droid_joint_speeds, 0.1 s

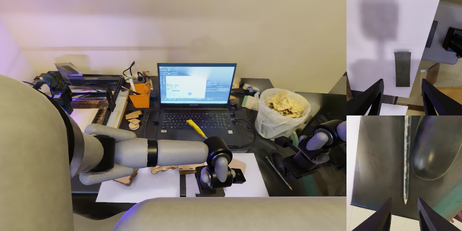R joints -66 53 -107 -76 88 32 -3, 341 -364 50, -1 0 -100, 31 -95 -1, 31. L joints -35 13 -83 -99 50 79 19, 284 -50 48, 1 -1 -100, -99 -16 0, 46. Torso joints 709. Base. Camera 63 60 653, 70 0 -72, 0 -100 0

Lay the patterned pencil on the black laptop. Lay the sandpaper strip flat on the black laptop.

[0.18, -0.11, 0.03, 0.16, 0.00, -0.05, 0.00, 0.76, 0.00, -0.03, -0.10, 0.18, -0.17, -0.16, -0.17, 0.53, 0.000, 0.000, 0.000, 0.00]
